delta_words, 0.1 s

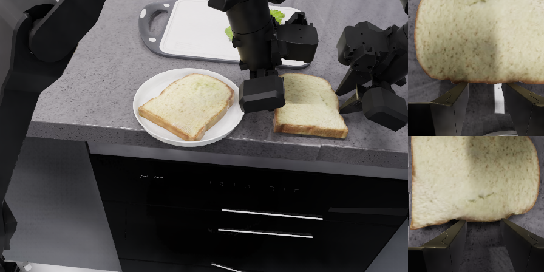R 241 394 468, -40 90 18, 12 -14 98, 36. L 122 399 475, 35 94 1, -10 4 -99, 35. Camera 420, 2 72 69, 100 -3 0

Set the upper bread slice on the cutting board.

R right 9 up 11 away 1 tipaway 0 open 18 L left 8 up 14 away 1 tipaway 0 close 1
